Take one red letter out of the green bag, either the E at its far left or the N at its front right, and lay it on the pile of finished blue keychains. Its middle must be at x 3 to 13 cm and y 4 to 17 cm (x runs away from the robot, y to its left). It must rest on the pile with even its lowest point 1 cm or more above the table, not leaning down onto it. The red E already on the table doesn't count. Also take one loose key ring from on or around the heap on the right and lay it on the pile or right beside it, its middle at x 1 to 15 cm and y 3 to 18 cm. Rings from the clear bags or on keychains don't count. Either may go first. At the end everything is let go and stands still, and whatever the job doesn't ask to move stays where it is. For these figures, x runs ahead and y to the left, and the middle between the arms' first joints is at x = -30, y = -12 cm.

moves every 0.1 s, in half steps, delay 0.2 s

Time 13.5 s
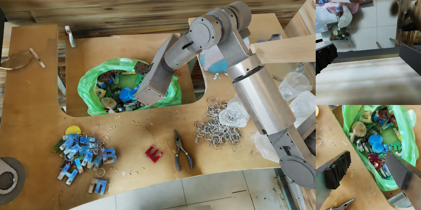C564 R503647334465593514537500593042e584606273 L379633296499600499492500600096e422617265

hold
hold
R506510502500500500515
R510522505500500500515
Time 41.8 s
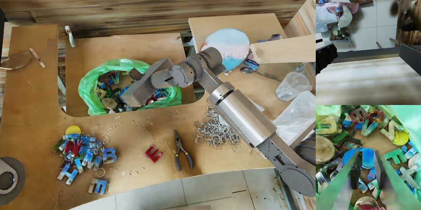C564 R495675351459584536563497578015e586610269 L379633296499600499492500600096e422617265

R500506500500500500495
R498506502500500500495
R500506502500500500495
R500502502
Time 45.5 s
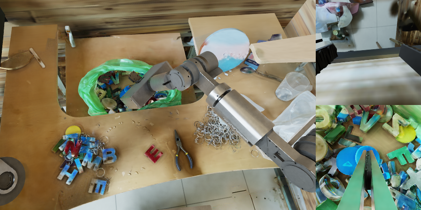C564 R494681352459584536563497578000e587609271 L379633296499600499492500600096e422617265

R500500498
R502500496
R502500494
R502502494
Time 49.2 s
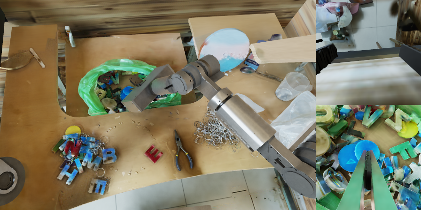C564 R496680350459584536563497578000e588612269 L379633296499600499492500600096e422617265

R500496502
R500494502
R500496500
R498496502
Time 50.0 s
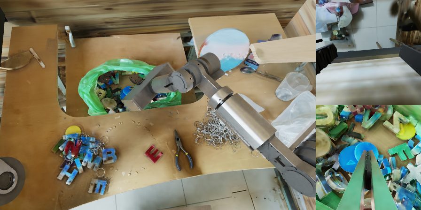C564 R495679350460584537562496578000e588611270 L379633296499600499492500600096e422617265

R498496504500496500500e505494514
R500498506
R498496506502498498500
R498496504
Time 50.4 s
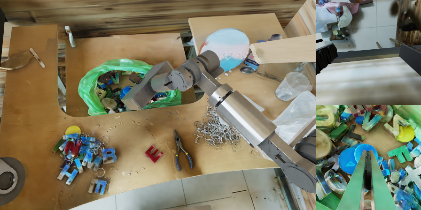C564 R495679351459584536561496579000e588610271 L379633296499600499492500600096e422617265

R498496504
R498496504500498498500
R498496502
R498498504
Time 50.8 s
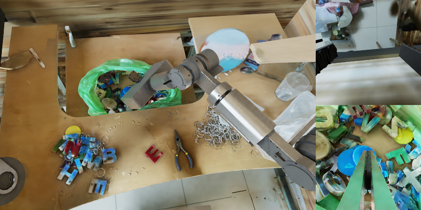C564 R495678352460584536560494580000e588609272 L379633296499600499492500600096e422617265

R498502504
R498500504502498500500
R498500504
R498502504500498498500
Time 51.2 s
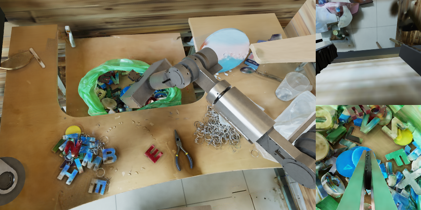C564 R494678353460584537560494580000e587608273 L379633296499600499492500600096e422617265

R498500504
R498498504502498500500
R498500504
R498502504500498498500
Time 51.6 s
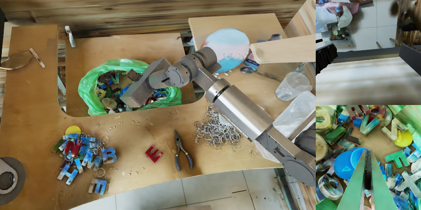C564 R494679353460584537559493581000e586607274 L379633296499600499492500600096e422617265

R498502504
R498500504500498500500
R498500504502496500500
R498500504
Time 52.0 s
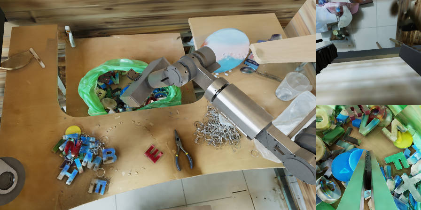C564 R494679354460584536558493581000e586606275 L379633296499600499492500600096e422617265

R498502504
R498500504
R498500502
R498502502
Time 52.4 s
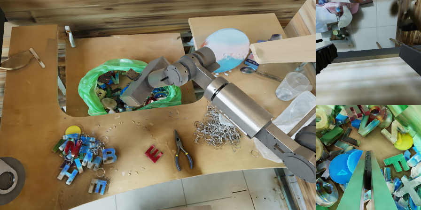C564 R493680355460584536557492582000e585605275 L379633296499600499492500600096e422617265

R498502504
R498502504
R498502502
R500502500
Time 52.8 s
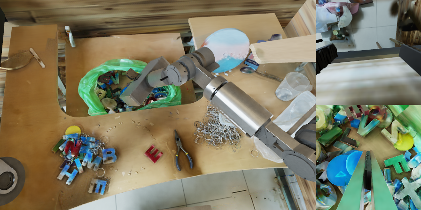C564 R493681355460584536557492582000e585604276 L379633296499600499492500600096e422617265

R500502500
hold
hold
hold
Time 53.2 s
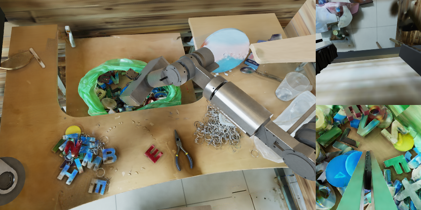C564 R493681356460584537557492582000e585603276 L379633296499600499492500600096e422617265

R500498500
R502496498
R500496500
hold
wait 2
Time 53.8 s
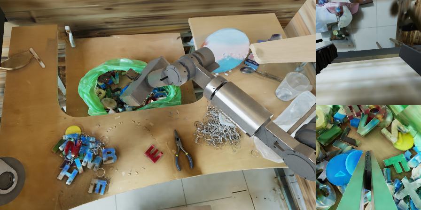C564 R493681356460584536557492582000e585604276 L379633296499600499492500600096e422617265

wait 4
R500502500
hold
R498502502
R498504502
hold
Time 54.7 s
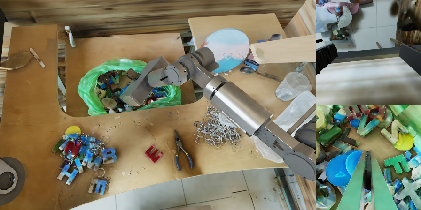C564 R493681356460584536557492582000e585603276 L379633296499600499492500600096e422617265

R502502498
R504502496
R504504498
R504504498
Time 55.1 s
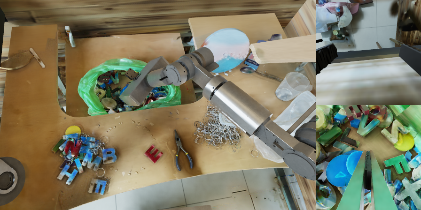C564 R493681356460584536557492582000e585603276 L379633296499600499492500600096e422617265

R504502496
R504502496
R504504496
R504504498
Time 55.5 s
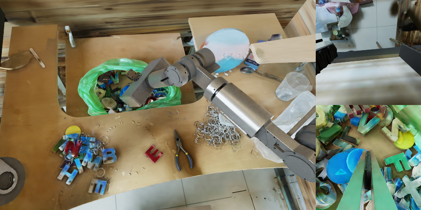C564 R494681355460584536557492582000e586605275 L379633296499600499492500600096e422617265

R504504498
R504504496
R502504498
R502504498
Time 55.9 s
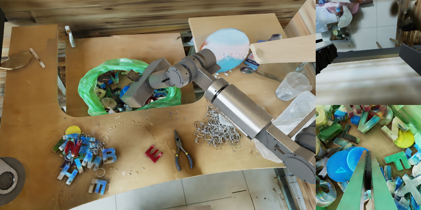C564 R494681355460584537557492582000e586606275 L379633296499600499492500600096e422617265

R504510498
R504502498
R506514497
R504506498
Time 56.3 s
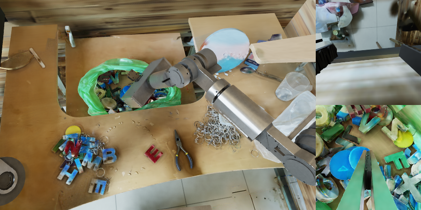C564 R495681354460584536557492582000e587607274 L379633296499600499492500600096e422617265

R504504498
R504504496
R504504496
R504502498
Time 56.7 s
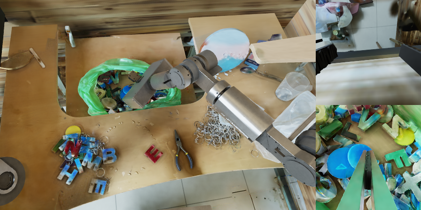C564 R495681354459584537556492582000e587608274 L379633296499600499492500600096e422617265

R504502496
R504504496
R502504498
hold
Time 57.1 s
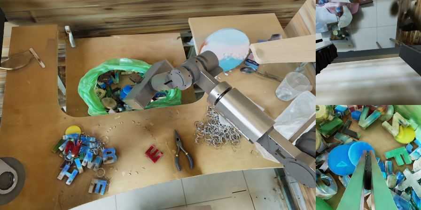C564 R496681353460584536557492582000e588609273 L379633296499600499492500600096e422617265

hold
hold
hold
R500500500
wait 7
R500496502504492496500
R498490502509484493500
R496492504508486495500
R494498503504492498500
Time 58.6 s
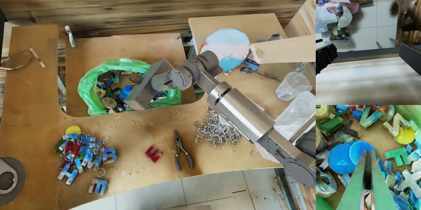C564 R496681353460584537551487585000e588609273 L379633296499600499492500600096e422617265

R494498503502494498500
R494498503504496498500
R494498503504496498500
R494500501
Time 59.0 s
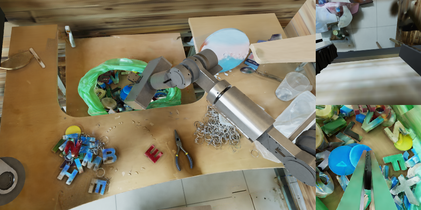C564 R494680354459583537547484587000e587608274 L379633296499600499492500600096e422617265

R496498502502496498500
R496498502
R496498502502498500500
R496498502502496498500
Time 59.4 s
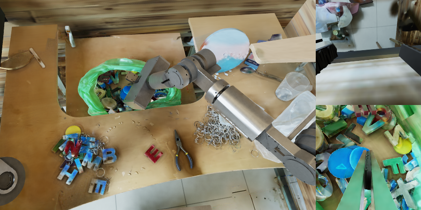C564 R493680354459583537545482588000e587607274 L379633296499600499492500600096e422617265

R498502502502494498500
R496500504502494498500
R496502502502496496500
R496498502504496498500
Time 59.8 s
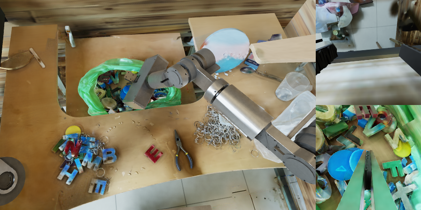C564 R493680355459583537541480589000e586606275 L379633296499600499492500600096e422617265

R496498502504494498500
R496502502502494498500
R496500502
hold
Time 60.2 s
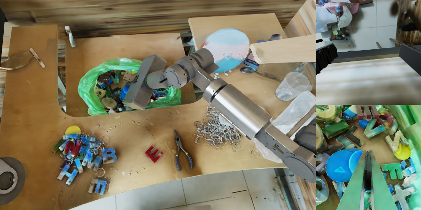C564 R492680355459583538537478590000e585605275 L379633296499600499492500600096e422617265

hold
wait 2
R500502502
R500504502
R498504502
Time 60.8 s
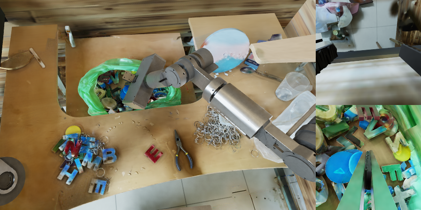C564 R491680355459583538537478590000e585604276 L379633296499600499492500600096e422617265

R498504502
R498504500
R500504500
R500504502
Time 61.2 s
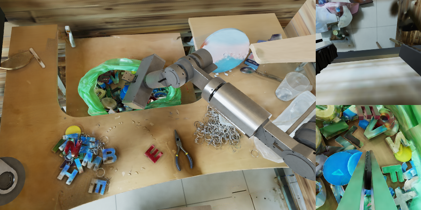C564 R491681356459583538537478590000e584603276 L379633296499600499492500600096e422617265

R498504502
hold
hold
hold
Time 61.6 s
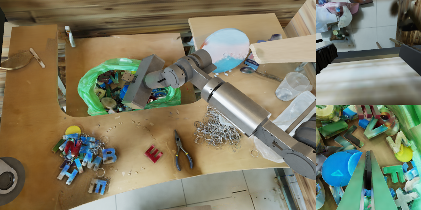C564 R491681356459583538537478590000e584603276 L379633296499600499492500600096e422617265

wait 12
R502500498
R504500496
R504502496
R502502496
R502502498
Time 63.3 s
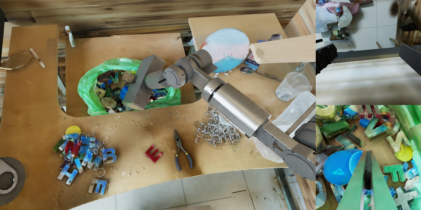C564 R491681355458583538537478590000e585604276 L379633296499600499492500600096e422617265

R504502498
R504502496
R502504496
R502504496
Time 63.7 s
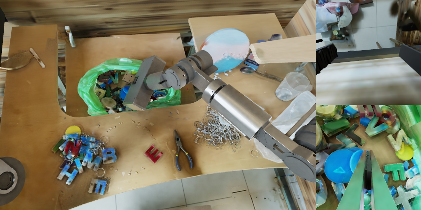C564 R492682355458583538537477590000e585605275 L379633296499600499492500600096e422617265

R504502496
R504502496
R504502496
R504502496
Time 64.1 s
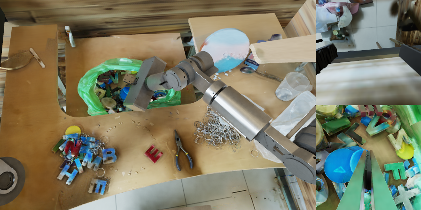C564 R492682354458583538537477590000e586606275 L379633296499600499492500600096e422617265

R504502496
R504502496
R504502496
R504502496
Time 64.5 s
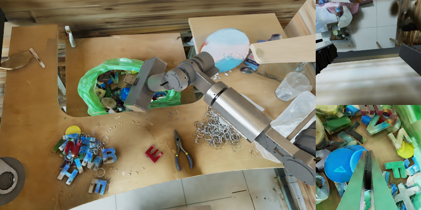C564 R492681354458583538537477590000e587607274 L379633296499600499492500600096e422617265

R504502494
R504502494
R504502496
R504502496
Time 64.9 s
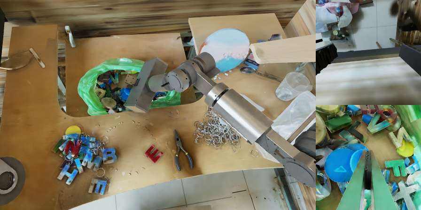C564 R493681353458583538537477590000e587608273 L379633296499600499492500600096e422617265

R504502496
R504502496
R504502496
hold
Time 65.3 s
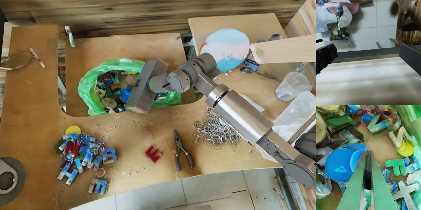C564 R494681353458583538537477590000e588609273 L379633296499600499492500600096e422617265

hold
hold
R500500500
hold
R500498500
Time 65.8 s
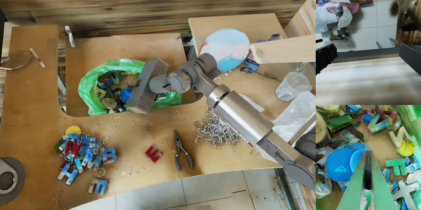C564 R494681353458583538537477590000e588610273 L379633296499600499492500600096e422617265

R502496500
R502498498
hold
hold
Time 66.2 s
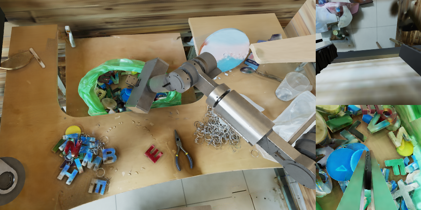C564 R494681352458583538537478590000e588610273 L379633296499600499492500600096e422617265

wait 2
R502498502
R504494504
R504496504
R504500504
R504500504
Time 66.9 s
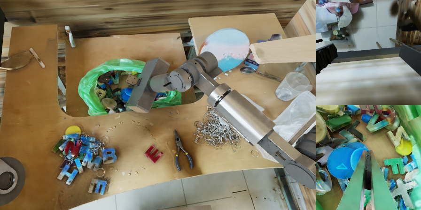C564 R494680353459583538537478590000e589610273 L379633296499600499492500600096e422617265

R502500504
R502500504
R504500504
R504500504
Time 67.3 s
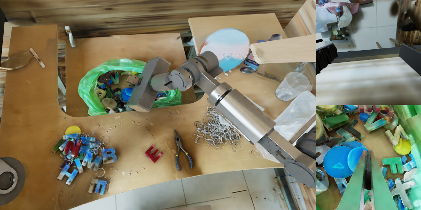C564 R495681354459583538537478590000e589610273 L379633296499600499492500600096e422617265

hold
R500502502
R500504502
hold
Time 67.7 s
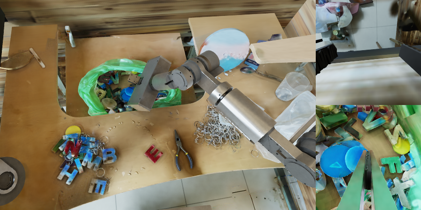C564 R496681354459583538537478590000e589610274 L379633296499600499492500600096e422617265

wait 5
R500502500
hold
hold
hold
